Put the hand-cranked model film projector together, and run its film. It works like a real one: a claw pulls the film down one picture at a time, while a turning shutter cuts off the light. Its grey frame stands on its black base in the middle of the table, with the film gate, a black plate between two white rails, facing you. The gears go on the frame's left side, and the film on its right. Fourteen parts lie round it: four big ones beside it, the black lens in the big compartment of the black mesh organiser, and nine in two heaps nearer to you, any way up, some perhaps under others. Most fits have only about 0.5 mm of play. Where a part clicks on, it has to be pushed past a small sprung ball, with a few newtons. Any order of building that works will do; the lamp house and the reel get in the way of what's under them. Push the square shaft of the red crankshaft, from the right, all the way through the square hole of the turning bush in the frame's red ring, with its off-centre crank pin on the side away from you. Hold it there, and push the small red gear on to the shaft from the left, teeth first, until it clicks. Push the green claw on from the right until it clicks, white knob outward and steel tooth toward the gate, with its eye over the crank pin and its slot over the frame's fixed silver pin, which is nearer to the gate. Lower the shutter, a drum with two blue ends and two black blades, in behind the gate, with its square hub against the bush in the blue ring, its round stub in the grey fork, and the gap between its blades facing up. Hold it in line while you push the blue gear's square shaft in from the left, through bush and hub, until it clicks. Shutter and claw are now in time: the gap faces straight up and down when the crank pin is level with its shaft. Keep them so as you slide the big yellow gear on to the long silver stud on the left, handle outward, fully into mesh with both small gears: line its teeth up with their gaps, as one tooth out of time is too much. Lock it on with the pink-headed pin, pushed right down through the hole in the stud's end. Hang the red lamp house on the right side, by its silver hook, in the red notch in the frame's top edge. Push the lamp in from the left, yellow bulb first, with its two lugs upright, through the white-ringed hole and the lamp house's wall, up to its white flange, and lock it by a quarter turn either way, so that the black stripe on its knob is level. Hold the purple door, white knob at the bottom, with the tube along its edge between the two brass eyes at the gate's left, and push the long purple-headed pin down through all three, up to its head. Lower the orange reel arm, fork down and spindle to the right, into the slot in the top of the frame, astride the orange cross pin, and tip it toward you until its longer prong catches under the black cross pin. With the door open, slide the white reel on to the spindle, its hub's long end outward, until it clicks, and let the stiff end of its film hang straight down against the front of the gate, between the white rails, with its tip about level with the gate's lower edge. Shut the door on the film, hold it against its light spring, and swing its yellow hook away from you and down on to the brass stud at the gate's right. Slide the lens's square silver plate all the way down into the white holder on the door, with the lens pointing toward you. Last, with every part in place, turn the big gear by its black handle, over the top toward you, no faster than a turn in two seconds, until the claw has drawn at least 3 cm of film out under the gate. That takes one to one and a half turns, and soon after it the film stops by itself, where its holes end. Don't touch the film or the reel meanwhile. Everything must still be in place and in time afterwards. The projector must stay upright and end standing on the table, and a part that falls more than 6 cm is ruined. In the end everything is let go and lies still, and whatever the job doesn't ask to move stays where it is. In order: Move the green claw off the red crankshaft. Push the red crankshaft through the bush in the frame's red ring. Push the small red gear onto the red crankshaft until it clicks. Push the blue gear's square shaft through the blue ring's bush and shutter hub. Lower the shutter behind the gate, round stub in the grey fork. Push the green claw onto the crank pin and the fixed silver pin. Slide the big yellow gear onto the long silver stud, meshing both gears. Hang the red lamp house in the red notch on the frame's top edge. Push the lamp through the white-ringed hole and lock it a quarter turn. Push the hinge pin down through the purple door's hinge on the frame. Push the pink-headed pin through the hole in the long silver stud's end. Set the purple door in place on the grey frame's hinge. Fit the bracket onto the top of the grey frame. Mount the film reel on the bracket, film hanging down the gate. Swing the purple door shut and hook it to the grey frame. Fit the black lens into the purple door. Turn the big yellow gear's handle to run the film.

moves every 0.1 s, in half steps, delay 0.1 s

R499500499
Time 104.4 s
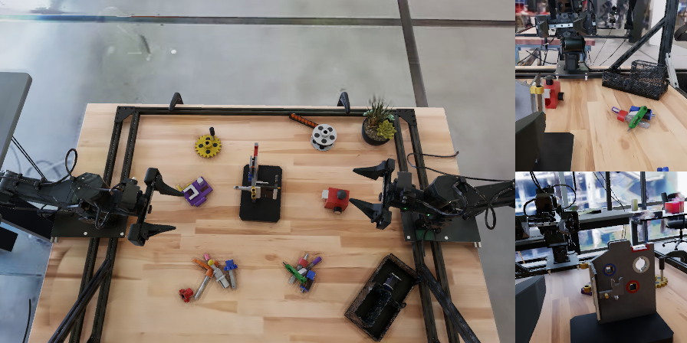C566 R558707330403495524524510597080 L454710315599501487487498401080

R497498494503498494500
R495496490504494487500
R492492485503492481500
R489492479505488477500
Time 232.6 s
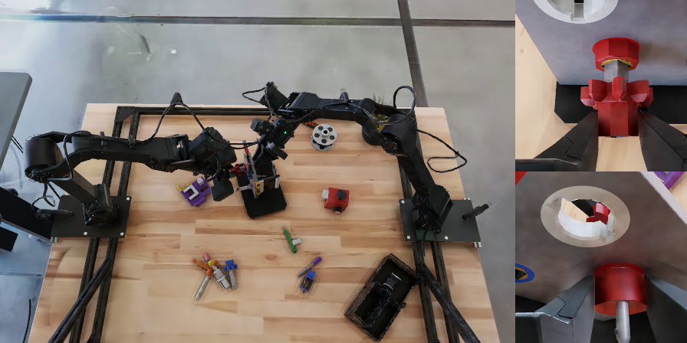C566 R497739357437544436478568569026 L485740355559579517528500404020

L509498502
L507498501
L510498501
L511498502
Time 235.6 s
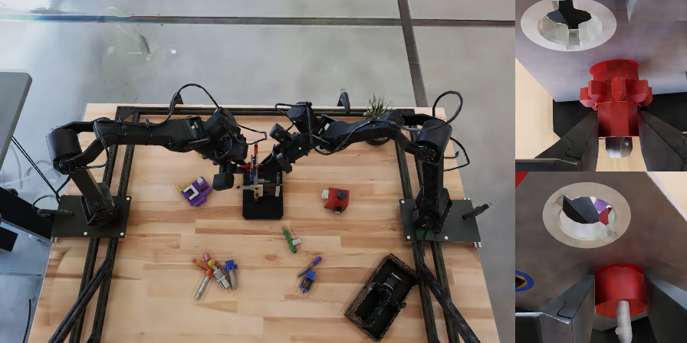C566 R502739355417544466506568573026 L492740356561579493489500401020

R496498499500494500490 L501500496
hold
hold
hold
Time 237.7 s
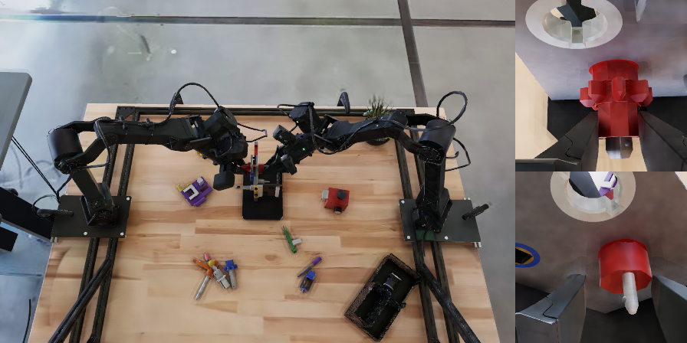C566 R505739354418544463504568573035 L492740356561579491493494400020

R511500500 L500500500494500500490
R510500501 L500498500496500499490
R510500501 L500500500494500500490
R511500500
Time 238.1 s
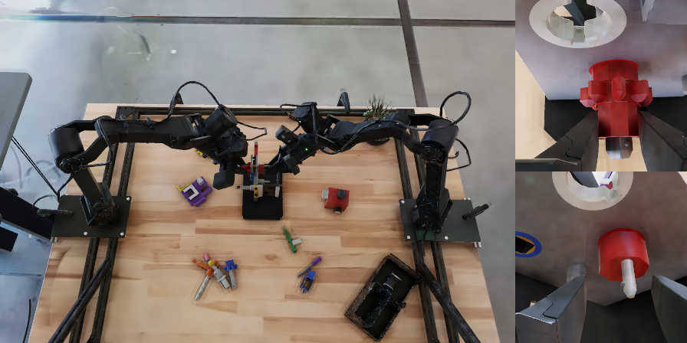C566 R507739354418544463504568573035 L492740356561578488493490401020

R511502500 L500498500494500500490
R510502501
R507498501 L499500499482502499490
R504498501 L500500497469502498490
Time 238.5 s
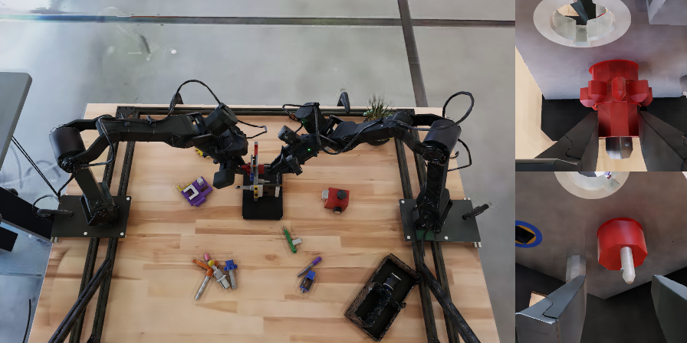C566 R508739354418544463504568573035 L492740356561578484493485401020

L500498497462502500490
L499498499463502502490
L497498497462502500490
L500498497462502500490
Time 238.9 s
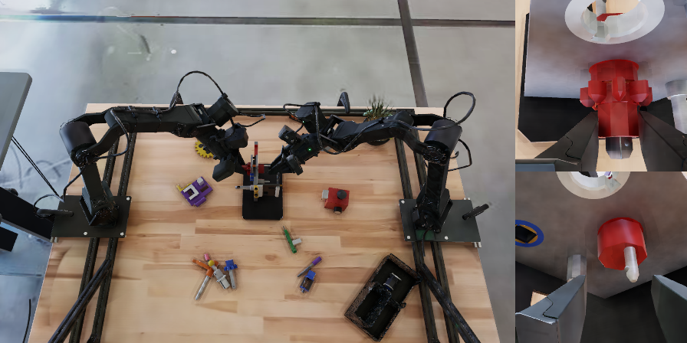C566 R509739354418544463504568573035 L492740355561570464493459409020

L500498497460502502490
L499498499463502502490
L498498496463504502490
L499498499462502500490
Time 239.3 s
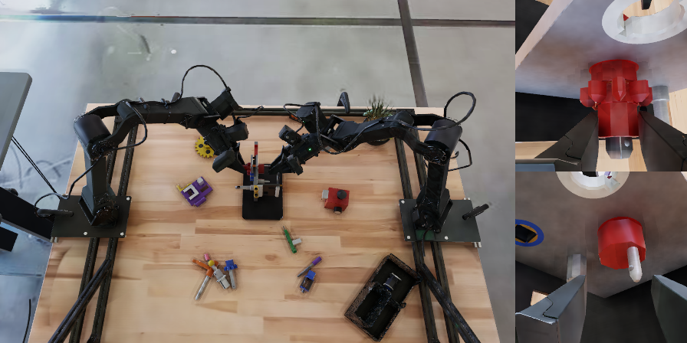C566 R509739354418544463504568573035 L492740355560559446493436423020

L500498497476502500490
L500498500492500500490
hold
hold
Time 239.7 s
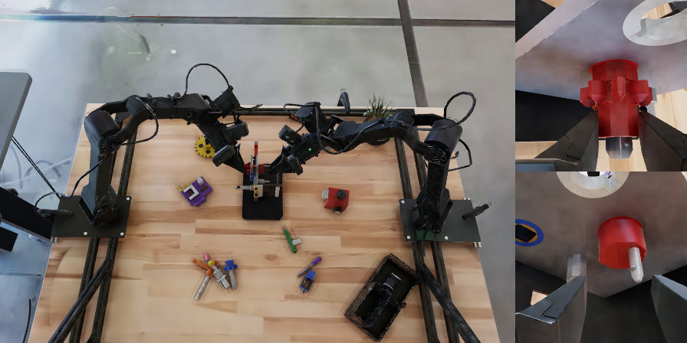C566 R509739354418544463504568573035 L492740355560553440493429430020

hold
L500500500500500500514
L500498500500500500510
L500500500500500500508
hold
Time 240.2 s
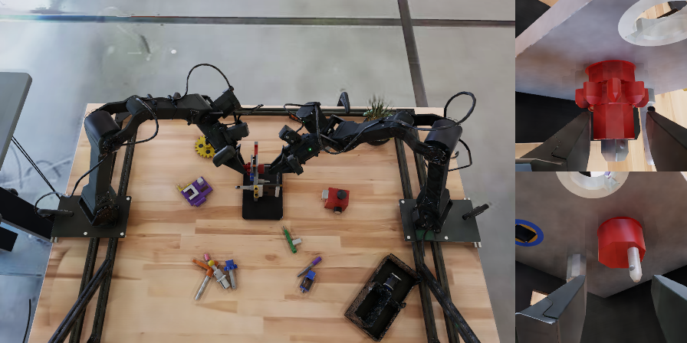C566 R509739354418544463504568573035 L492739354560553440493429430029

hold
hold
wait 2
L487500502
L476498505
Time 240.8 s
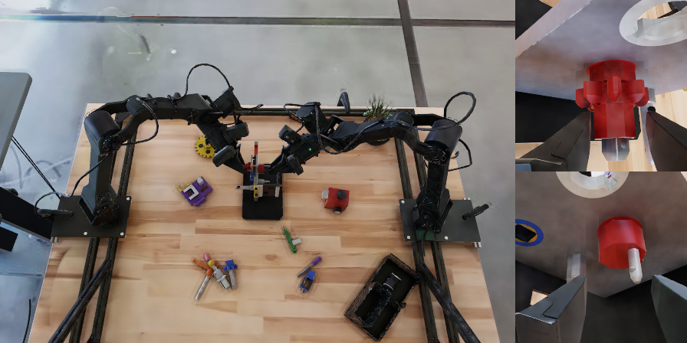C566 R509739354418544463504568573035 L492739354560553440493428431029

L463490502503502500500
L456482495504506501500
L456458468510516501500
L459436444516526501500
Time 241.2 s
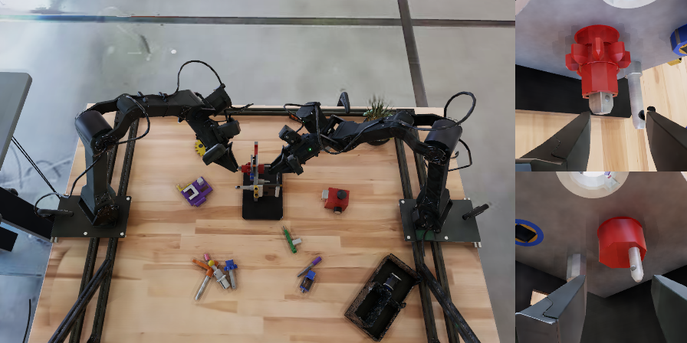C566 R509739354418544463504568573035 L485736354558554439490430429029

L465434429516530501500
L464442426516532501500
L473466429516532501500
L481480429514532499500
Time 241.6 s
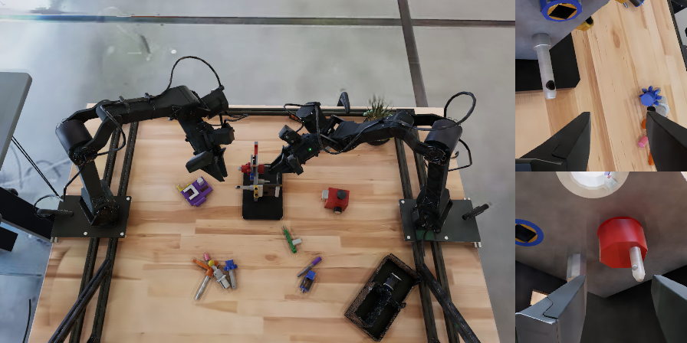C566 R509739354418544463504568573035 L478724340545560434475437426029

L491494456508520500500
L497504456510520498500
L500514443513526498500
L501512452508520500500
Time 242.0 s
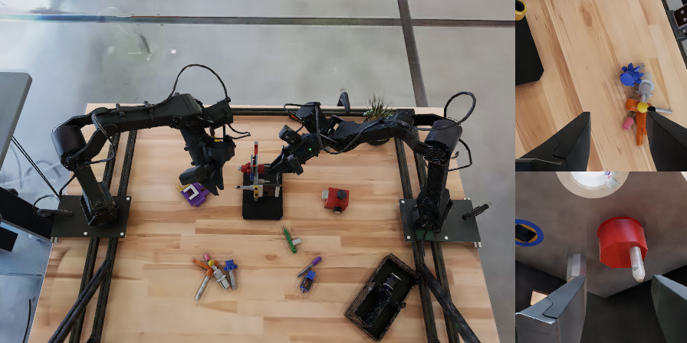C566 R509739354418544463504568573035 L476723330533565431462442427029

L501514455507520498500
L502522445510524498500
L502522448510522498500
L499522448508522497500
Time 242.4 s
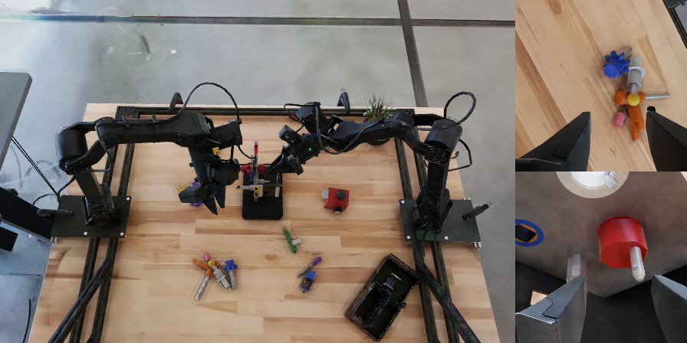C566 R509739354418544463504568573035 L476727317522569431448448432029

L498524443511526497500
L498520449510522498500
L499522450510524495500
L501528446511530494500
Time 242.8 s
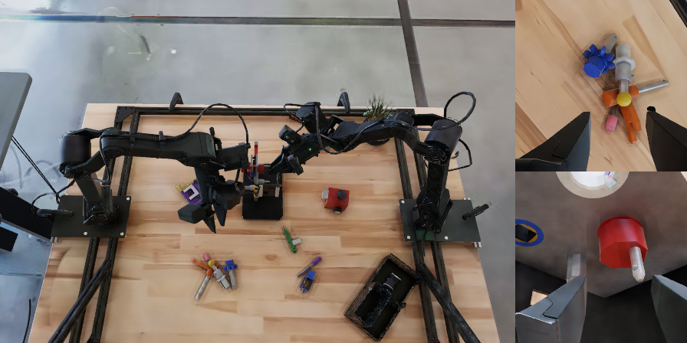C566 R509739354418544463504568573035 L475731308513573433437453438029

L506534446514536494500
L515534457514536494500
L523532472513532495500
L523530483510528495500
